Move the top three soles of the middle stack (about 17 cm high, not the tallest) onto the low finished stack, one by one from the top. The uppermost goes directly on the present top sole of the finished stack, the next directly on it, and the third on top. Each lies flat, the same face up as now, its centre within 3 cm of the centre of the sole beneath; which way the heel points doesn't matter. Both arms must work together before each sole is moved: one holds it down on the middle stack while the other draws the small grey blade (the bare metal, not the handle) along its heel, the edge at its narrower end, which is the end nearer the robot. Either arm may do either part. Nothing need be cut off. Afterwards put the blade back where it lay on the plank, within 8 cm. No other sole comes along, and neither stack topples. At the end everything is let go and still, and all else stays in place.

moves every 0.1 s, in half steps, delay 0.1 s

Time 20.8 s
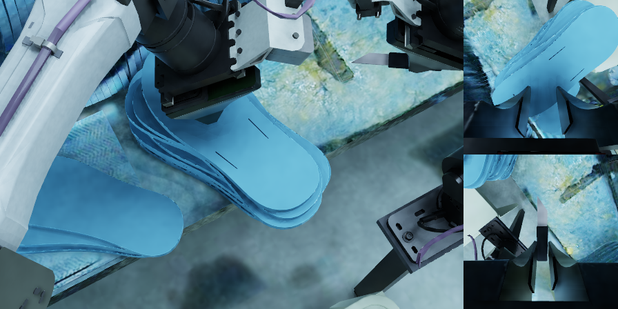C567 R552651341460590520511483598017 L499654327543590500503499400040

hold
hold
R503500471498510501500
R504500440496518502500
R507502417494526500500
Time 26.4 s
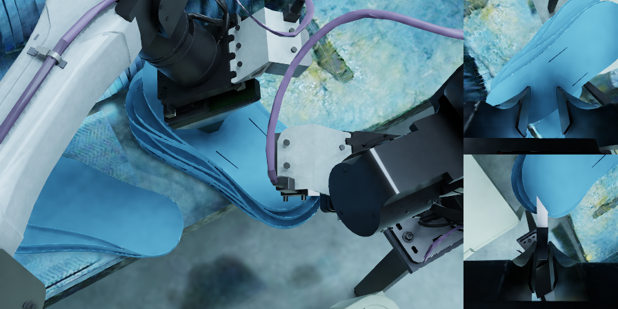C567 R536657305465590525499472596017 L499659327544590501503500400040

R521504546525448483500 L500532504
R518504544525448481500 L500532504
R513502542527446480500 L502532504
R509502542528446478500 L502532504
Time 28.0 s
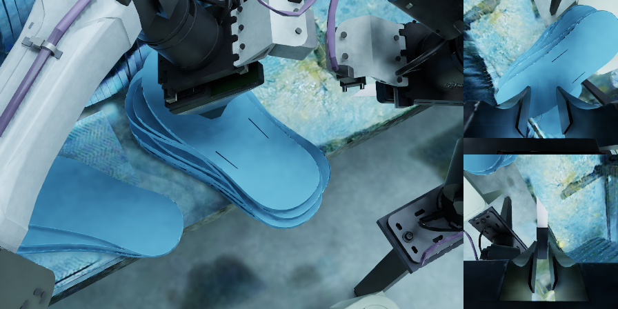C567 R553653333471591530499468595017 L500653328544590502503501400040

R516504496482496503500 L497506497
R507502491483490505500 L497506499
R503500490483490505500 L498504501
R504498494483496507500
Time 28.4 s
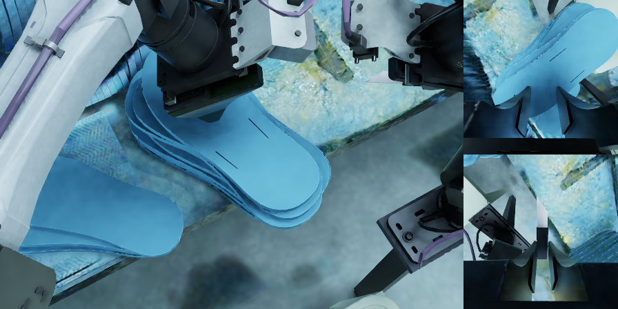C567 R556653336473592528506473596017 L500654327544590501503500400040

R504496494485496506500
R501496493486496508500
R501496493486496508500
R499496492486494508500
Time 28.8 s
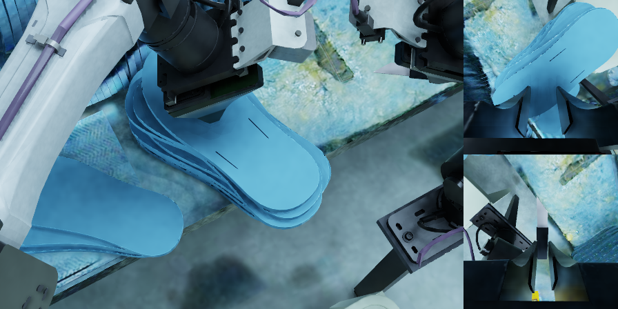C567 R559653339474593525513478597017 L499654327543590500503499400040

R495496489488492507500
R491496484490488506500
R491496482492488507500
R491496482494490507500
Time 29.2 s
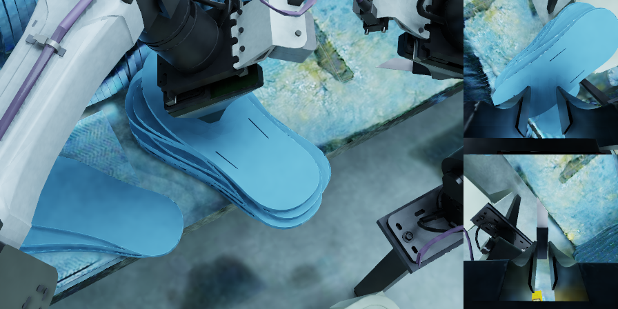C567 R560653340474594523514480597017 L499654327543590500503499400040

R491496482494490507500
R492496481493492505500
R493496483493492505500
R495496489495494504500
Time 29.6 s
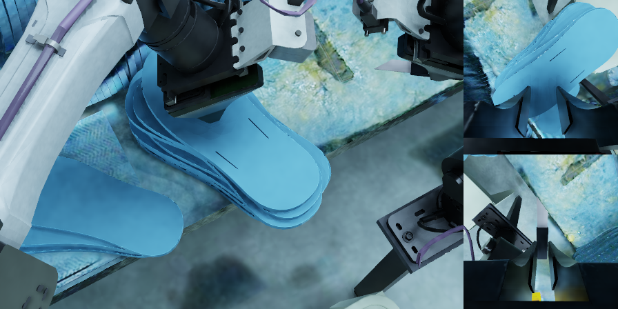C567 R559653339472594522513481597017 L499654327543590500503499400040

R497498493
hold
hold
hold
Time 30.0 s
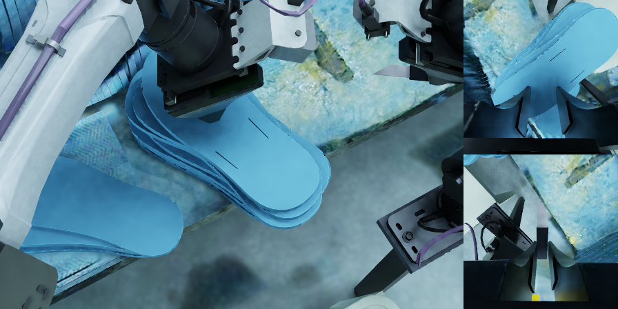C567 R558653338470593519510483598017 L499654327543590500503499400040

hold
R493500473503506501500
R488498444501510502500
R484500420500516500500
R498502442499526498500
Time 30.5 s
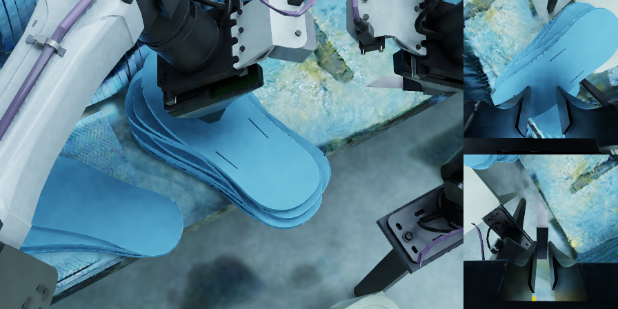C567 R555652332467593517504483599017 L499654327543590500503499400040

R502508447498538496500 L499508503
R499510451500548494500 L498518505
R492508432503542497500 L497528508
R497506460504546498500 L497528503
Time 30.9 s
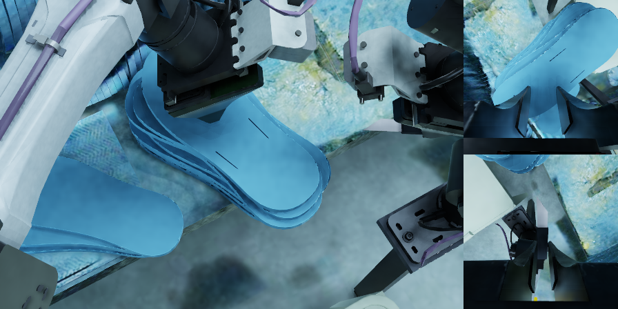C567 R554651318467593514503486599017 L499655327543590500503499400040

R482504471507554501500 L498530505
R461502473508554503500 L497528508
R448500457507542506500 L497528508
R431500459506542510500 L497526508
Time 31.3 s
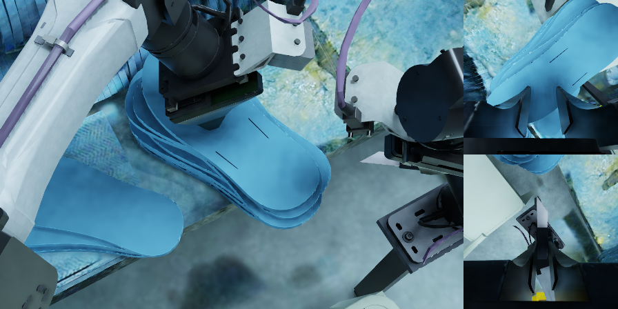C567 R552652309472595516513487598017 L499659327542591498503497400040

R420500464506542515500 L497528508
R410498465505538517500 L496534506
R408500464503538518500 L496534506
R412500469503538518500 L496532506
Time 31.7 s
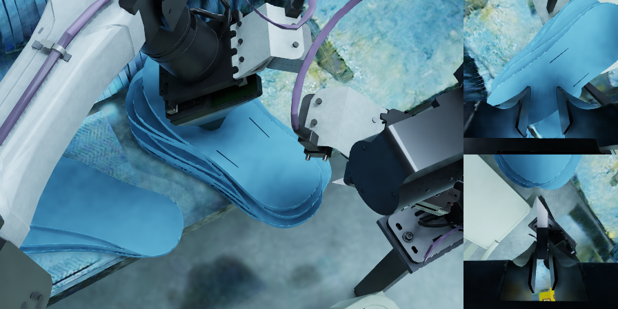C567 R543653302478595521526485595017 L500659327544590500503499400040

R422502474502534516500 L496532506
R439498482502528516500 L496532506
R447500487503526514500 L495532504
R453502491505524511500 L495532504
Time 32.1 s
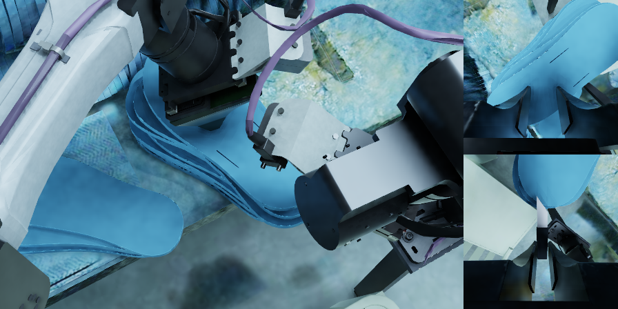C567 R534653297480595523538486591017 L500659327544590500503499400040

R456506492506522510500 L495532504
R461506494506520510500 L495532504
R464504495506518510500 L495532504
R469502498506516510500 L495532504
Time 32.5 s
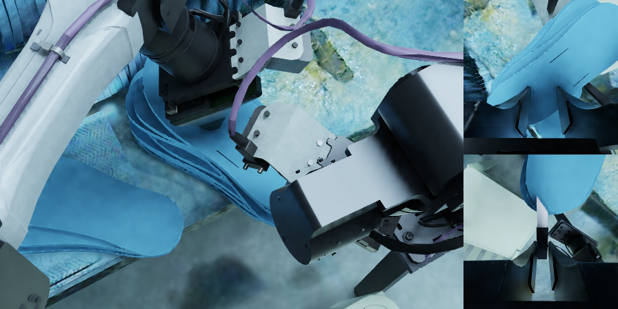C567 R530654295482595525545486588017 L500659327544590500503499400040

R472508501507512508500 L495532504
R478514505510510504500 L495532504
R479516506512508502500 L495532504
R481512506510506504500 L495532504
